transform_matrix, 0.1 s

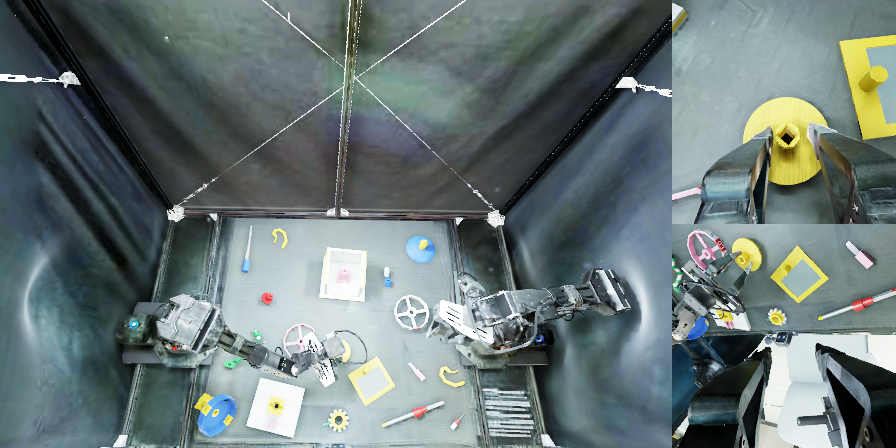R -60 -227 315, -10 43 -90, -31 -87 -38, 32. L -55 -1 37, 31 -64 -70, -90 -45 2, 27. Camera -230 48 1236, 46 -3 -89, 0 -100 3
right matrix: 0.945 -0.312 -0.101 -0.060 -0.241 -0.869 0.432 -0.227 -0.223 -0.384 -0.896 0.315; gripper: 0.032
left matrix: 0.324 -0.895 0.305 -0.055 -0.626 -0.445 -0.641 -0.001 0.710 0.017 -0.704 0.037; gripper: 0.027

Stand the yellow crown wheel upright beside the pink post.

right matrix: 0.945 -0.311 -0.102 -0.061 -0.240 -0.869 0.433 -0.227 -0.223 -0.384 -0.896 0.315; gripper: 0.034
left matrix: 0.321 -0.895 0.310 -0.053 -0.629 -0.446 -0.637 -0.001 0.708 0.009 -0.706 0.035; gripper: 0.024
